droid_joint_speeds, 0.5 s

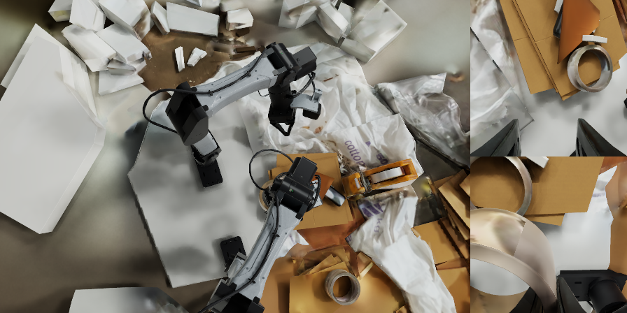R joints 43 78 74 -88 4 40, 160 -58 203, 3 -7 -100, 5 -100 7, 12. L joints 13 84 79 -85 32 40, 254 158 228, 12 -52 -85, -48 -78 41, 41. Camera 20 -84 1113, 7 22 -97, 95 -30 0

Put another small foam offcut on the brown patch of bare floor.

[0.56, -0.43, -0.92, 0.29, -0.06, 1.18, 0.95, -1.06, 0.31, 0.29, -0.02, -0.59, 0.45, 0.68]
